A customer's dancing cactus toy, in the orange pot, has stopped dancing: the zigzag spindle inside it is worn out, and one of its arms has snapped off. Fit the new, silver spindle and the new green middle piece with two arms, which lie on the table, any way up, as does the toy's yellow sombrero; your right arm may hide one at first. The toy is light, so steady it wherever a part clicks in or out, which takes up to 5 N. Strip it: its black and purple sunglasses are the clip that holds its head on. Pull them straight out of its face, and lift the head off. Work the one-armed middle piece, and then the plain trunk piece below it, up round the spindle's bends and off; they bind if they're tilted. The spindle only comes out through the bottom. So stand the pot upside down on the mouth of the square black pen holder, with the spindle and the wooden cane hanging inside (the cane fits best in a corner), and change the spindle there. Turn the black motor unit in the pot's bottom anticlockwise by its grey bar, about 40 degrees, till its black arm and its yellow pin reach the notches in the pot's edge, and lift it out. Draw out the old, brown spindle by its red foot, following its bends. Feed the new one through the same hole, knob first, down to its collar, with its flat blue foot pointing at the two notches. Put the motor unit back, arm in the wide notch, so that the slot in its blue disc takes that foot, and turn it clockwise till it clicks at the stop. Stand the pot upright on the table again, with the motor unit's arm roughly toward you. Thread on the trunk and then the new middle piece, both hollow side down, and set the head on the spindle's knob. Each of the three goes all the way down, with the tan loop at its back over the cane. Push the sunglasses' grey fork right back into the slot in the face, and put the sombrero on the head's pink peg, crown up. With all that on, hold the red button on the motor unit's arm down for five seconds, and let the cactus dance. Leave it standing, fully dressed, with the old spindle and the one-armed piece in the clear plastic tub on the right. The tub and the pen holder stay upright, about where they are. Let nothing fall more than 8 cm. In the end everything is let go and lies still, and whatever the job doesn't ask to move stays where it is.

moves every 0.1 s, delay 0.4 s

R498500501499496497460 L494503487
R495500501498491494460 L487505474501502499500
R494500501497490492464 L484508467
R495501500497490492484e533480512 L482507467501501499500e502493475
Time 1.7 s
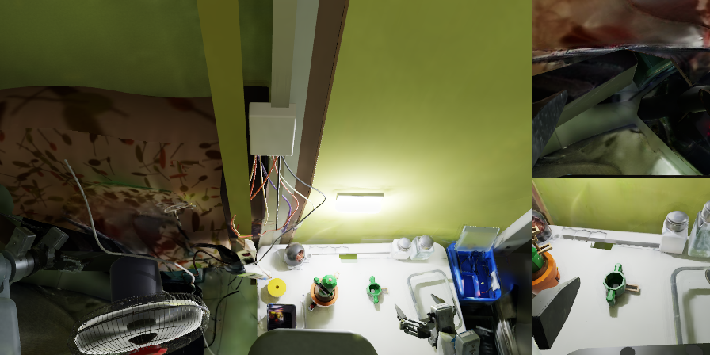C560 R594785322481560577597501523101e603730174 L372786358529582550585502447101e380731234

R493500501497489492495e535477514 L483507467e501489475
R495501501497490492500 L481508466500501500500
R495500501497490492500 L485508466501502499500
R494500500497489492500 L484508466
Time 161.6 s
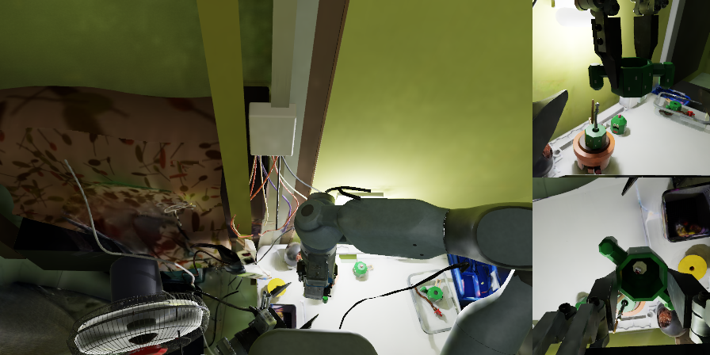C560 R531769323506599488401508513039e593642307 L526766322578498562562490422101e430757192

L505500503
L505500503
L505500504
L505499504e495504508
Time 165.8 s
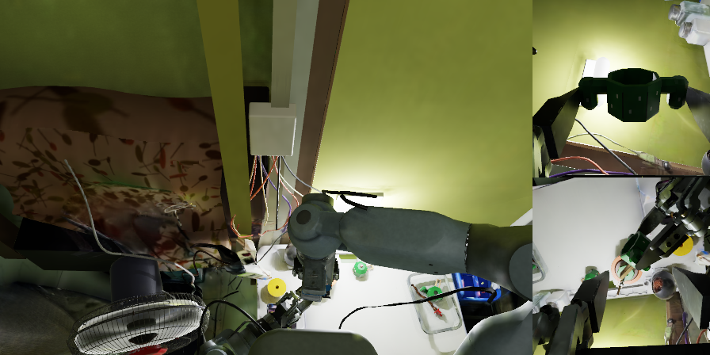C560 R529750323509600503401509513055e593630294 L533767324580500560498600503080e416761208

R501511500 L502499498538502528490
R502510498 L502499498523501517490
R501509498e503507507 L501500499514501510490
R501509499e504508508 L501500497513501510490
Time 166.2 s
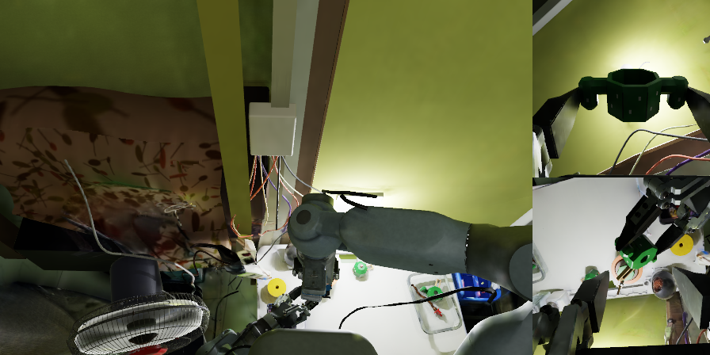C560 R529750323509600503401509513055e593630295 L534768324580501560455568558080e409760214

R501509498 L500501499513500510490
R500508499 L501499498511501508490
R500508499 L501499499511501508490e488496515
R501508499 L501499499511500508490e486495518
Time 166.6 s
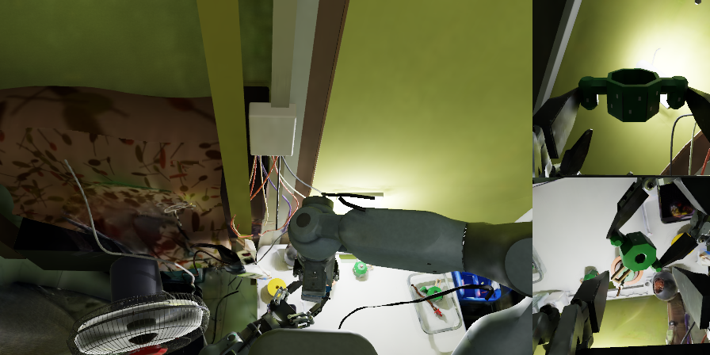C560 R529754323509600503401509514055e593632297 L534769324580502560444537574080e405759218

R501507498 L502500497510501507490
R501505499 L502500497505501504490
R500503499e503504503
R500502499
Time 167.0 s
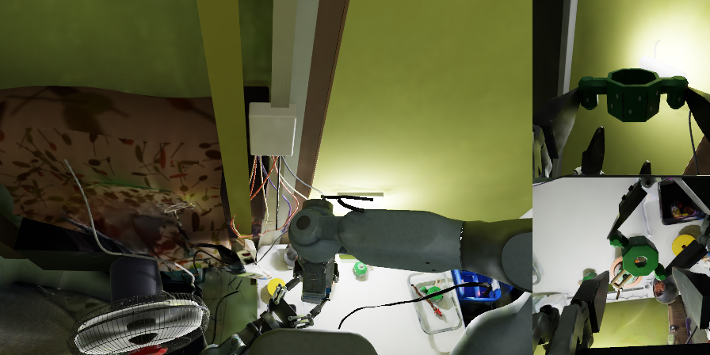C560 R529756323509600503401509513055e594633298 L534769324580502560440519578080e403758221

hold
hold
hold
hold
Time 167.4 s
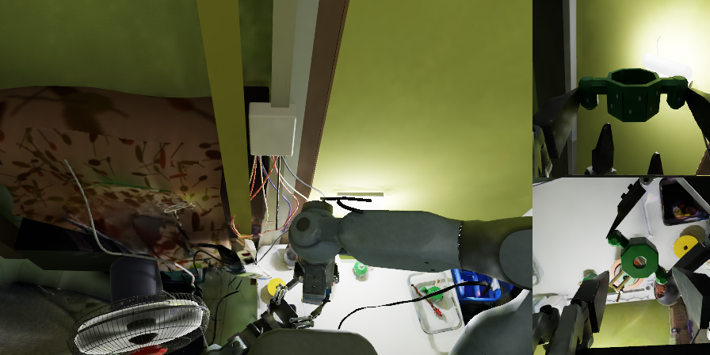C560 R530758323509600503401509514055e594634299 L534769324580502560440511579080e401757224

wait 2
R501509500
R501516501
R502518499
R502511499
R502509499
R501509500e504508506
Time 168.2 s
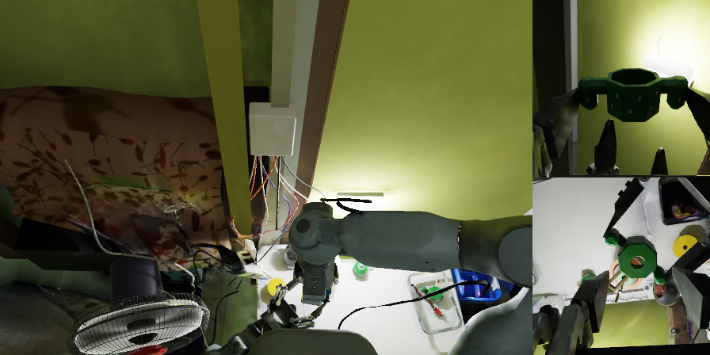C560 R530760323509600503401509513055e594635300 L534769323580503560440511579080e401757224

R501510499500500501500e505509507
R500508499
R501506499
R501507500
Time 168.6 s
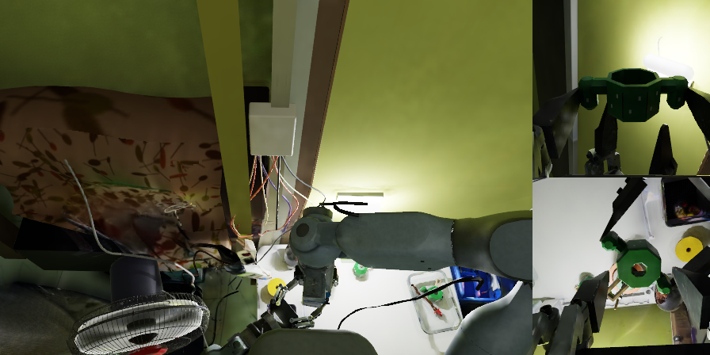C560 R530765323509599503401509513055e593638303 L534769323580503560440511579080e401757224

R501507500
R501506499
R500503499
R500502499e502504503
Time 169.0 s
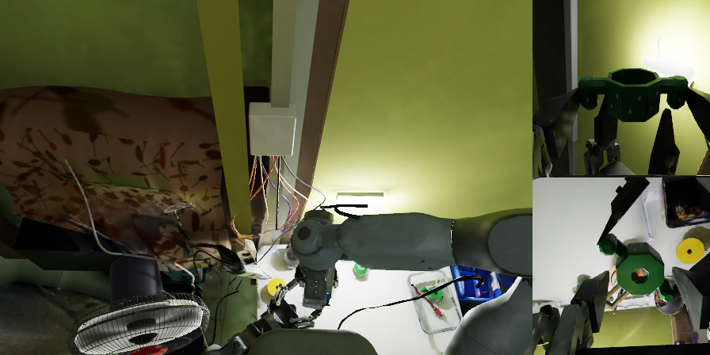C560 R530768323508600503401508513055e594640305 L534769323580503560440511579080e401757224

R500501500500500500460e502504502
R500500500499500500460
R500500500500499500460
R500500500500499500462
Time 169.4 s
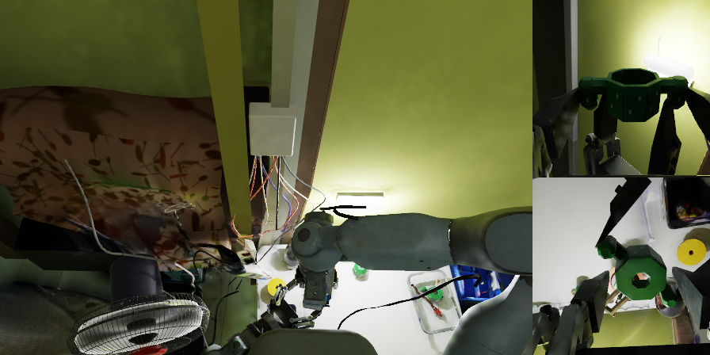C560 R531769323508600503401508513055e594641306 L534769323580503560440511579080e401757224

R500500500500500500462
R500500500500500500462
hold
hold
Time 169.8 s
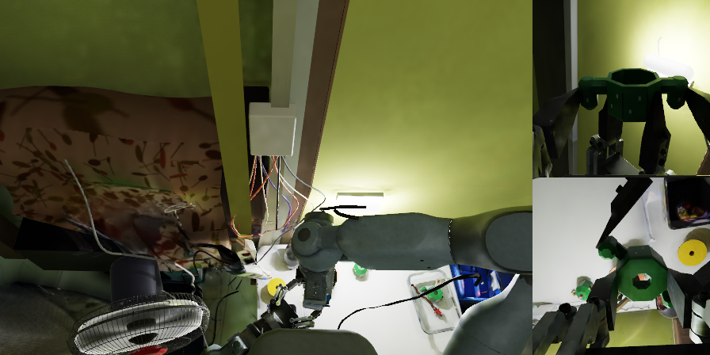C560 R531769323508600503401508513039e594642306 L534769323580503560440511579080e401757224

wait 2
L500500500500500500518
L500500500500500500518
L500500500500500500516
L499500500500500500505
L499500500
L500500501
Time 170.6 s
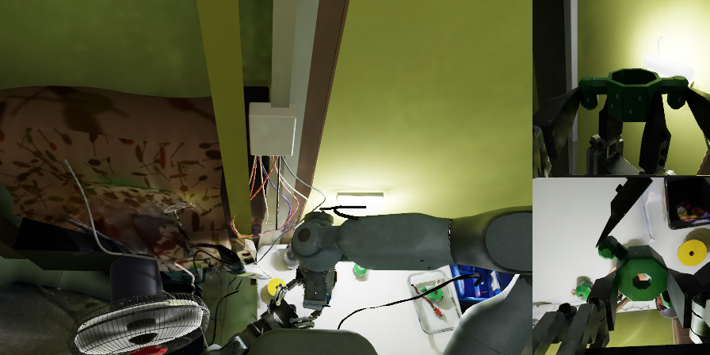C560 R531769323508600503401508513039e594642306 L534769323580503560440511579087e401757224

hold
L488500492
L475500482
L478502484
R505505509501497501490 L479501484e474468505
R510511518502493502490 L474500481e470460508
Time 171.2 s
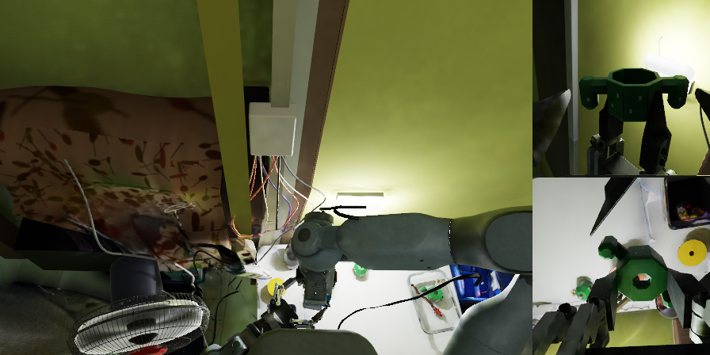C560 R531769323508600503401508513039e595642306 L533769323580502560440510580097e400756224

R510511515500495502490 L480503482
R510511516500495502490 L491502492480500486500
R513513523502493502490 L498500499462500472500
R516516524502492502490 L501500498458501468500
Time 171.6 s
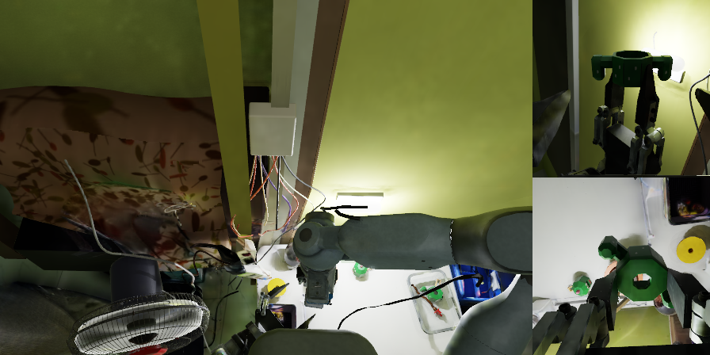C560 R532771327507600506400506507039e596643306 L522769315580502560440510580097e390743223

R515517524502492503490 L501500499459500469500
R509510514501496502490 L500502499477500483500
R508509511500497501490 L500501499480501485500
R508509514501495502490 L500502500472500480500
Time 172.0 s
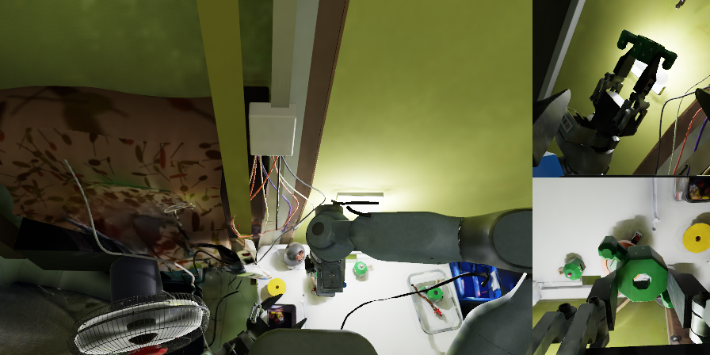C560 R537776336503600509400503496039e601647307 L520767313581500559453562563097e385737225

R510510515501496501490 L500501500475500482500
R506507508 L501500499486500490500
R504507505500498501490 L500500499483500488500
R504508505 L500500499475501482500
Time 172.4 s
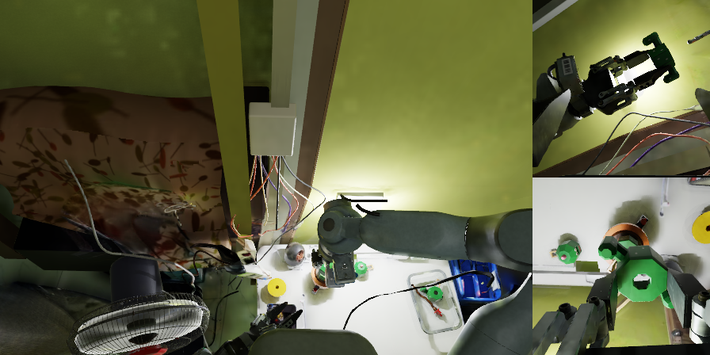C560 R540780342499599511401500488039e605651308 L520767313581499559478592531097e385737225

R504509505500499501490 L500500499477501483500
R503507504 L500500500484500487500
R503506501 L500501500483500487500
R501507500 L500502500479500486500
